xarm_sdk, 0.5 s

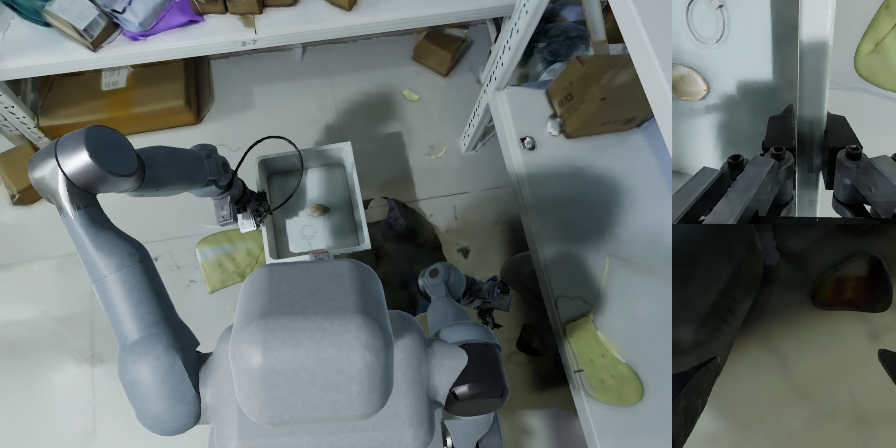R 184 -491 72, -14 -68 -72, -94 31 -11, 101. L 440 128 253, 3 -33 -95, -9 94 -33, 12. Camera -40 -23 1554, 32 -1 -95, -7 -100 -1
right.set_servo_cartesian([184.3, -491.2, 71.8, -171.2, -43.2, -114.2])
right.set_gripper_position(845)
left.set_servo_cartesian([440.1, 127.7, 252.9, -160.9, 0.0, -174.6])
left.set_gripper_position(102)

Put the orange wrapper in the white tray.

right.set_servo_cartesian([133.3, -520.8, 65.1, -179.4, -44.9, -121.8])
right.set_gripper_position(850)
left.set_servo_cartesian([440.2, 127.7, 253.0, -160.9, 0.0, -174.5])
left.set_gripper_position(0)
